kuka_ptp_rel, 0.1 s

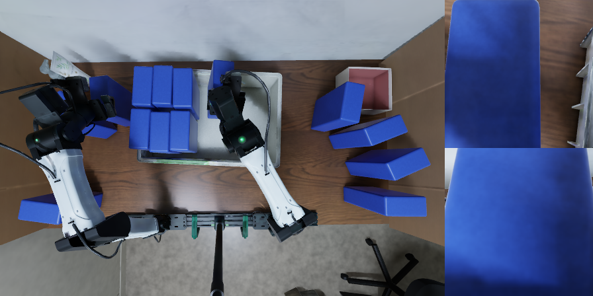R joints 30 115 114 -40 15 26, 512 -18 275, 76 12 -64, 1 -99 -17, 68. L joints 19 110 113 -54 5 11, 481 405 271, 62 13 -78, 14 -99 -5, 93. Camera 289 -12 867, 6 0 -100, -1 -100 0

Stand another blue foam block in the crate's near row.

R: PTP_REL {A1 0.14, A2 0.12, A3 -0.55, A4 0.63, A5 0.09, A6 0.10}
R: GRIP(55.1)
L: PTP_REL {A1 0.27, A2 0.51, A3 0.39, A4 0.09, A5 0.26, A6 0.01}
L: GRIP(93.0)
